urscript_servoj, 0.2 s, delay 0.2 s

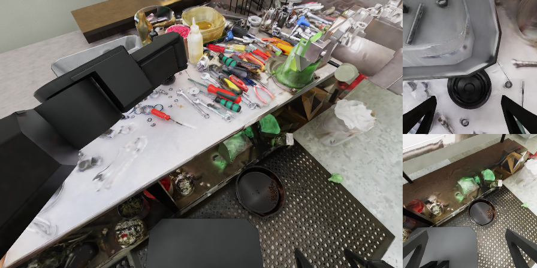R joints 73 3 -5 -136 -5 1 13, 180 -224 74, 77 -1 -64, -1 -100 0, 99. L joints 57 -6 -61 48 64 64 -51, 735 150 39, 36 20 -91, 50 -87 1, 83. Torso joints 18. Base. Camera 216 25 504, 49 -1 -87, 0 -100 1
servoj([1.2741, 0.0443, -0.0846, -2.3818, -0.0948, 0.0176, 0.2325]) # right
rq_move(2) # right
servoj([0.9991, -0.1075, -1.0721, 0.8341, 1.1119, 1.1215, -0.8943]) # left
rq_move(44) # left
set_torso([0.018])
set_base([0.000, 0.000, 0.0000])

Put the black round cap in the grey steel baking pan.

servoj([0.9966, -0.0747, -1.0507, 0.7604, 1.1126, 1.0714, -0.8481]) # left
rq_move(40) # left
set_base([0.000, 0.000, -0.0004])
